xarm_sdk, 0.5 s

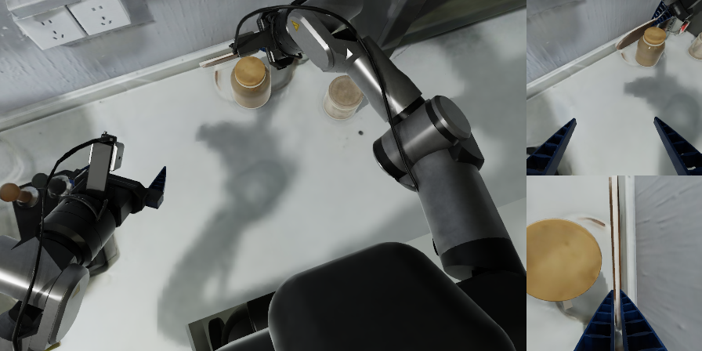R 627 -133 106, 41 26 -87, 90 1 43, 6. L 411 196 216, 61 -43 -67, -57 -82 0, 97. Camera 172 30 919, 20 -7 -98, -34 -94 0
right.set_servo_cartesian([626.8, -133.5, 106.5, 153.9, -13.3, 96.8])
right.set_gripper_position(50)
left.set_servo_cartesian([411.0, 195.6, 216.0, -180.0, -48.3, -35.1])
left.set_gripper_position(819)

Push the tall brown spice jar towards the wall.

right.set_servo_cartesian([628.1, -131.0, 104.9, 154.3, -13.6, 96.6])
right.set_gripper_position(256)
left.set_servo_cartesian([411.1, 195.5, 216.2, -180.0, -48.2, -35.1])
left.set_gripper_position(821)
